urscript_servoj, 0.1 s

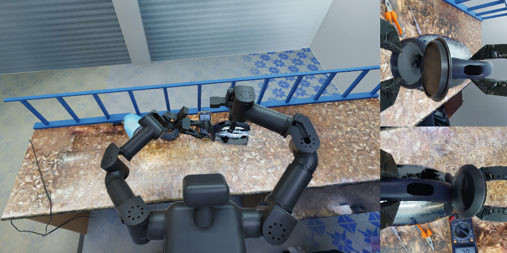R joints -124 -36 106 -97 -28 61 85, 494 -173 303, 0 2 -100, 100 -6 0, 30. L joints -73 38 -69 -87 51 24 -54, 509 -50 222, -6 -89 -45, -100 6 0, 40. Camera -121 29 1226, 56 1 -83, -2 -100 -3
servoj([-2.1648, -0.6281, 1.8440, -1.6898, -0.4957, 1.0706, 1.4862]) # right
rq_move(173) # right
servoj([-1.2818, 0.6556, -1.2005, -1.5172, 0.8894, 0.4190, -0.9432]) # left
rq_move(146) # left

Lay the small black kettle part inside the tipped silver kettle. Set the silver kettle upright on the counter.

servoj([-2.1648, -0.6281, 1.8440, -1.6898, -0.4948, 1.0706, 1.4860]) # right
rq_move(255) # right
servoj([-1.3470, 0.7293, -1.1656, -1.5448, 0.9235, 0.4675, -1.0062]) # left
rq_move(147) # left
